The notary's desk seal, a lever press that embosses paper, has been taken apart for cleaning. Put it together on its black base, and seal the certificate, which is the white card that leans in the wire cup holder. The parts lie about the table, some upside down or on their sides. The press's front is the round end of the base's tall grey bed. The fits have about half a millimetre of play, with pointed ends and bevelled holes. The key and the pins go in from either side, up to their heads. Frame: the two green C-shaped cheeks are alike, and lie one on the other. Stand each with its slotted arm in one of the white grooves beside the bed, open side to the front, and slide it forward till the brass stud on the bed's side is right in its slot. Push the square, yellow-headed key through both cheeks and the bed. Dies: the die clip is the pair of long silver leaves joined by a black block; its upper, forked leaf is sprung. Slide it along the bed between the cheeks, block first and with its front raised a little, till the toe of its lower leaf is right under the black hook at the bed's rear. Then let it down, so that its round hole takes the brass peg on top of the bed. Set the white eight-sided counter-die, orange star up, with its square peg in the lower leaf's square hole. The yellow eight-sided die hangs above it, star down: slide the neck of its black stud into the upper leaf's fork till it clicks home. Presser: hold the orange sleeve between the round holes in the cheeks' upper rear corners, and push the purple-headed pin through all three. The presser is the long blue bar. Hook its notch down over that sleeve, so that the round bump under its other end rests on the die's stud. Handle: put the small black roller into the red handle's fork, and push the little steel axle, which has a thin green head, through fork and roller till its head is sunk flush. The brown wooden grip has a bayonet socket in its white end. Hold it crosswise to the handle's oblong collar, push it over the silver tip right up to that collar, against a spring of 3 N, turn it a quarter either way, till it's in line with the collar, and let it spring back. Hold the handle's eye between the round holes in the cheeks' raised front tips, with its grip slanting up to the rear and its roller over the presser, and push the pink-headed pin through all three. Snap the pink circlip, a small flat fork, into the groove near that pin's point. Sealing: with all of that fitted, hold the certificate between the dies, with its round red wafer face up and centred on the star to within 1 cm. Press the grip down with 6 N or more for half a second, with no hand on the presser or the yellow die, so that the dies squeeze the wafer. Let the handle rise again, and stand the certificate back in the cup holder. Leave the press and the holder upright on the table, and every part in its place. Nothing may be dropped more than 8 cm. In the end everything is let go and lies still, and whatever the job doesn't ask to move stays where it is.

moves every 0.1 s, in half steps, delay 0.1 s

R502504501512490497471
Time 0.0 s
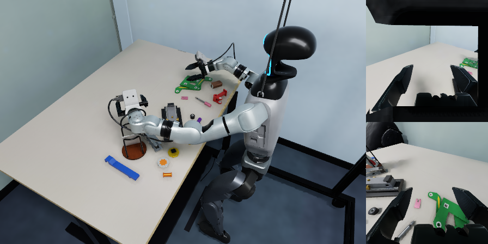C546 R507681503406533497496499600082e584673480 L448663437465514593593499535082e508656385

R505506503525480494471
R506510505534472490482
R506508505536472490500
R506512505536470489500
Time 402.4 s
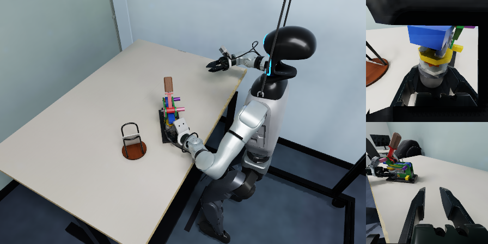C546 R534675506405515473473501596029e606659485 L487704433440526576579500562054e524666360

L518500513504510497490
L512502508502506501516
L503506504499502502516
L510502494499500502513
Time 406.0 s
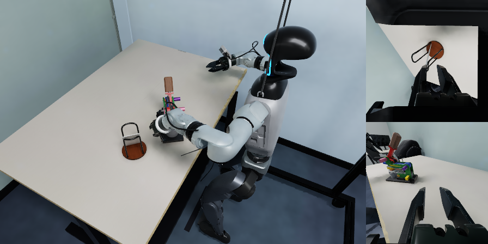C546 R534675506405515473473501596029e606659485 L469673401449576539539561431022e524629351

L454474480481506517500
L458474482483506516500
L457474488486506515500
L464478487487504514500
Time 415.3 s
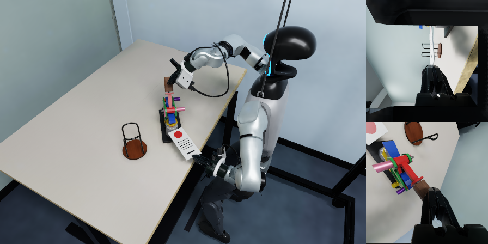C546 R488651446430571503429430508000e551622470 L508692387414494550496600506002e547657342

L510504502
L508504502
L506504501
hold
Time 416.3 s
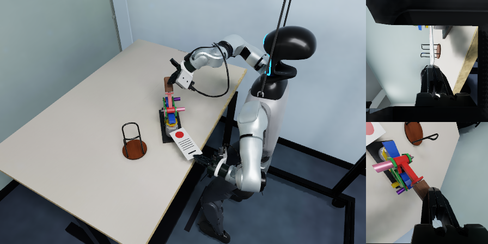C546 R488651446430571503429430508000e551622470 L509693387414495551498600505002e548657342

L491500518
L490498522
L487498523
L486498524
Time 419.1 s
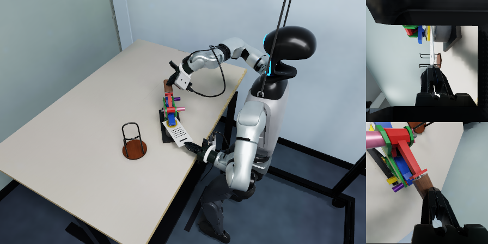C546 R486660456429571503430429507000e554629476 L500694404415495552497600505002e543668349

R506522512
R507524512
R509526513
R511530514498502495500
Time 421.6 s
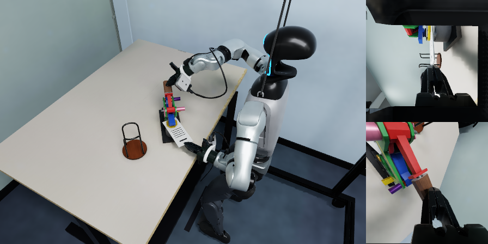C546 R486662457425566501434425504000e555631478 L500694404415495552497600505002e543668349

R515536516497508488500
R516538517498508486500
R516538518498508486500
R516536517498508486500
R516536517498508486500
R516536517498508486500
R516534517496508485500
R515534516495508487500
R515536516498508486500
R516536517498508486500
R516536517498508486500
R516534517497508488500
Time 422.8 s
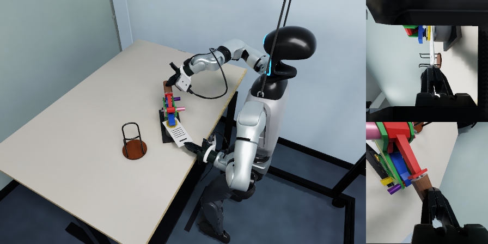C546 R486662457424565501435424504000e555631478 L500694404415495552497600505002e543668349

R516536517498508486500
R516536517498508486500
R516536517496508485500
R515534516496508485500
R513524510496508485500
R510512507498508486500
R509504504497508488500
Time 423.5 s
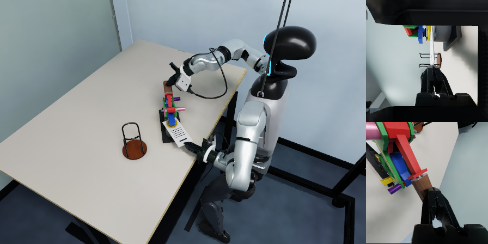C546 R486662457425566502434425504000e555631478 L500694404415495552497600505002e543668349

R504494500496506489500
R506488496497504492500
R505484489496502494500
R505482485
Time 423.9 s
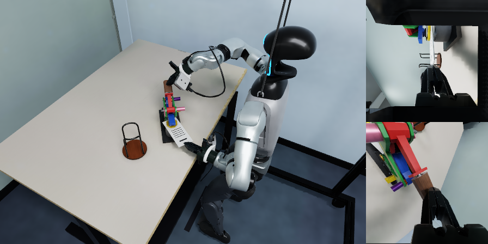C546 R486660457429570504430429506000e554629476 L500694404415495552497600505002e543668349

R505482480
R506482478
R506482478
R505482476
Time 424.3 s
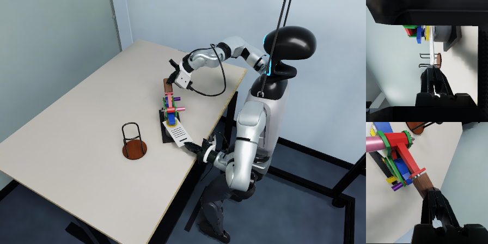C546 R487657454429571504430429506000e553627475 L500694404415495552497600505002e543668349

R505484476
R505484476
R506484478
R506488478
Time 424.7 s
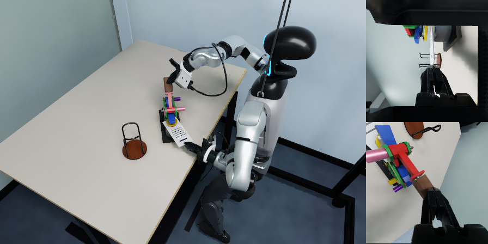C546 R487654450429571504430429506000e552624473 L500694404415495552497600505002e543668349

R504490482
R504492482
R504492482
R503492484
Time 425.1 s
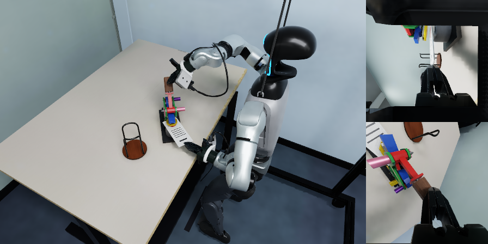C546 R488652447429571504429429506000e551623471 L500694404415495552497600505002e543668349

R503494488
R501498494
R502498496
hold
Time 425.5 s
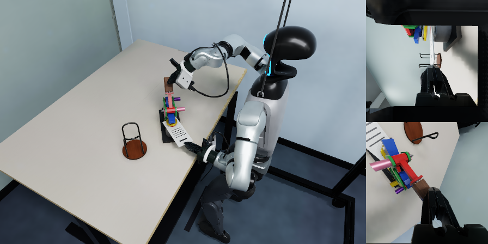C546 R488651446429571504430429506000e551622470 L500694404415495552497600505002e543668349

hold
hold
hold
hold
hold
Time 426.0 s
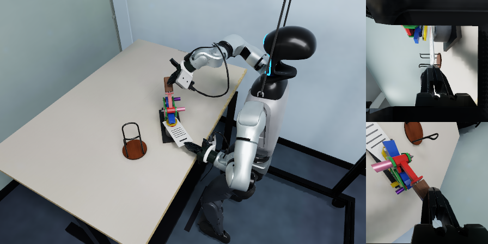C546 R488651446430571503429430507000e551623470 L500694404415495552497600505002e543668349

R527506504484502501500 L504494491
R555512511471502501500 L510490485
R570516516462502502500 L516490470
R568514510459500503500 L519492460
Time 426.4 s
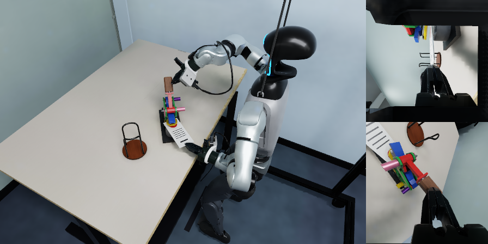C546 R494652448430571497429431517000e554625475 L502694402415496552498600504002e544666348

R556510507461498503500 L524492445501502503499
R548506510463500504500 L527490433499502502499
R533500505473498505500 L522492444
R530502507471498504500 L489476457490504498498
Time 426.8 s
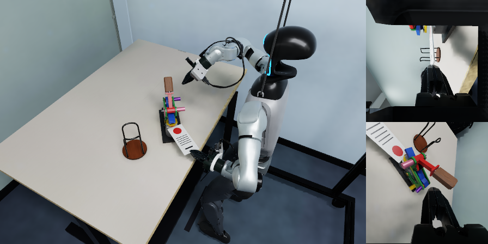C546 R503655452430569483430437534000e563634485 L506693392415497553498600503002e545658343

R530504512469498505500 L460460468478508494499
R525504512471500504500 L457462475478508494498
R524500509471498506500 L453462487478506490498
R527504513466496506500 L445460489474508490498
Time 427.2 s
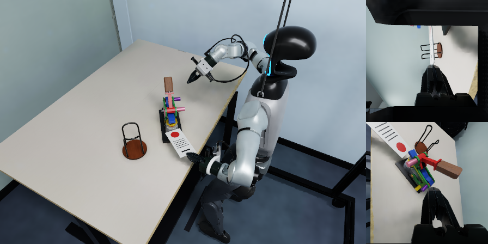C546 R508657455429564472431444546000e572640489 L501687386418506557501600490002e539644342

R521504512474498503500 L457466493477506491498
R520496509472498507500 L454468503480506491498
R522500515467498504500 L446464507477508489498
R530510525459500503500 L433454515466514488498
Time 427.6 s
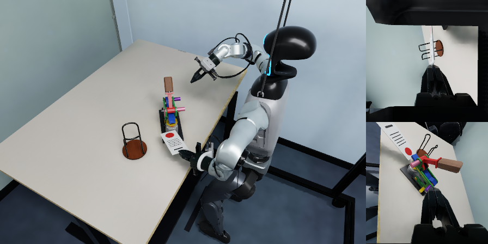C546 R512659458428558462432452556000e581645491 L494681386423521560505596473002e531629347

R526502524457500506500 L432456517468510487498
R526500524456500508500 L440466514467508486499
R526498525456500508500 L454484504459510483498
R520498527456500508500 L469508496448508480498
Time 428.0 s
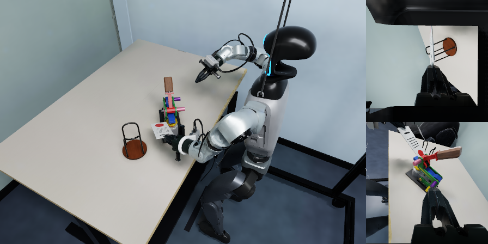C546 R517662464427546450434468568000e592650491 L481670393430532564503591458002e532614354

R517498530457500506500 L470508499448506484498
R510500536457500506500 L471500506452506490498
R505504536455500505500 L465484517454506498498
R496506540455502505500 L463478527457504502498
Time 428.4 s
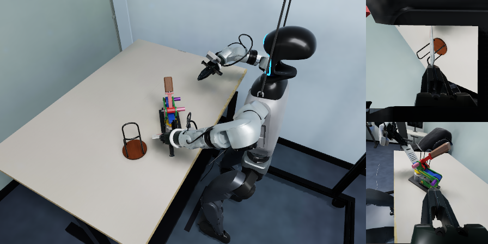C546 R520663471425531442436485575000e596655489 L478673395439558554510573432002e535617351

R492510545454502503500 L462480533459500503498
R494506531471500501500 L461482535464494501498
R500506513485500499500 L459480531469488501498
R504504495 L460478523477486502498
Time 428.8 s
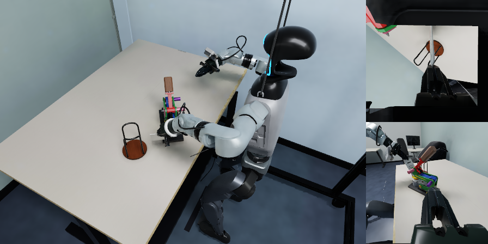C546 R518665478422517439438500579000e594660488 L475675401444573539512553416002e528625350

R504500491 L462478515480484504498
R504500491 L468482507485486504498
R504500491 L472484507490488502498
R503502495 L477488502490488502499
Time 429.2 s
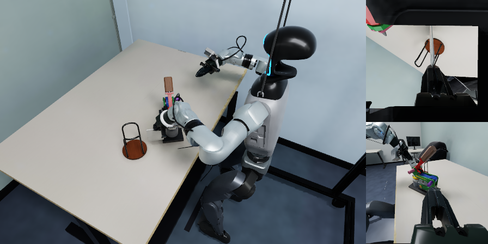C546 R518665478423516439438501578000e594660488 L471675406444578527517543411002e519636354

R502502496 L480490506491490500499
L481492507491490500499
L482494505494492499499
L483486503499494502499
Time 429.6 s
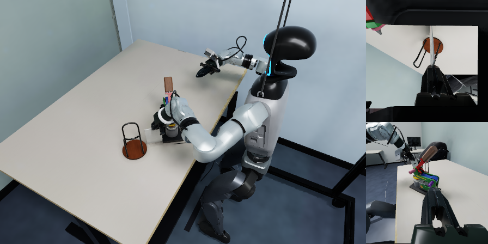C546 R519665478423515438437502578000e594660488 L469676407445581519522536409002e516640358

L485484499
L488480501504496506499
L489480504504498506499
L489480504505498504499
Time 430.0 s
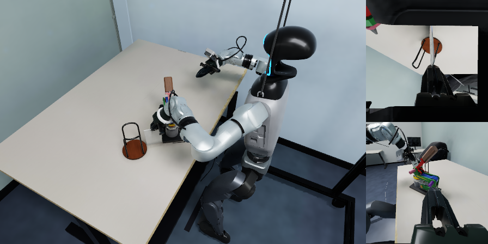C546 R519665478423515438437502578000e594660488 L468676407445582516523534409002e515640359

L489480504505498504499
L492484503
L495488502
L497492501
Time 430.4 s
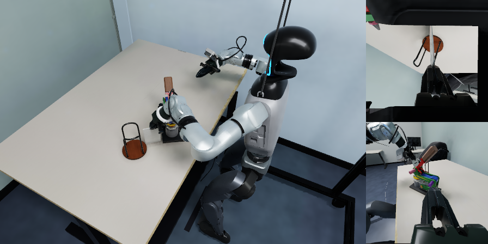C546 R519665478423516438437502578000e594660488 L468675407444581517523535409002e514640359

L497496501
hold
hold
hold
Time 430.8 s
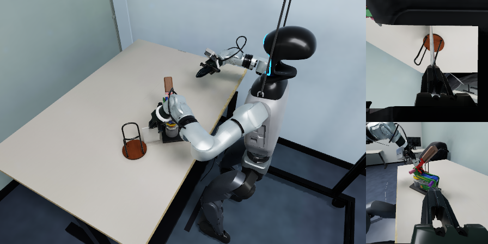C546 R519665478423516438437502578000e594660488 L467674407443580517523536410002e514640359

hold
L504496497
L505492494499502502499
L506488492
L506488492498504504499
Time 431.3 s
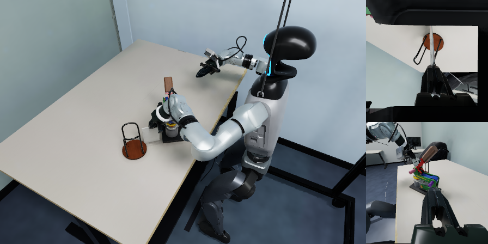C546 R519665478423516438437502578000e594660488 L467673406443580517524536410002e515639359

L504494495
hold
L482502496
L463502489
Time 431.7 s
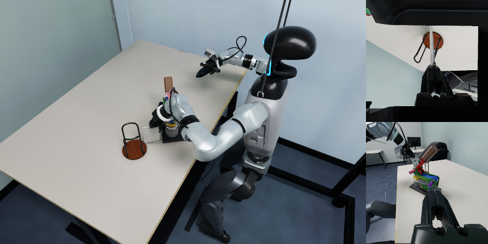C546 R519665478423516438437502578000e594660488 L468671406442579517521536409002e515638358

L448502484
L446504483
L444504482
L443506480
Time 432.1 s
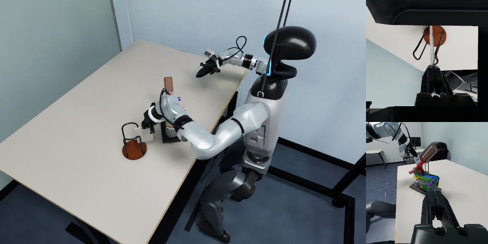C546 R519665478423516438437502578000e594660488 L459671404442579518521536409002e514639360

L447506481
L453506482
L463504485
L481512484506500501499
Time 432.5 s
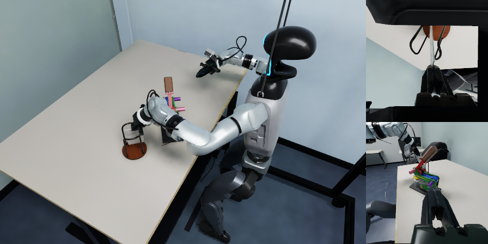C546 R519665478423516438437502578000e594660488 L451671402442579518522536409002e512639363

L495516487514502502498
L503512493514502504499
L502502501515502505499
L503506499517502506499
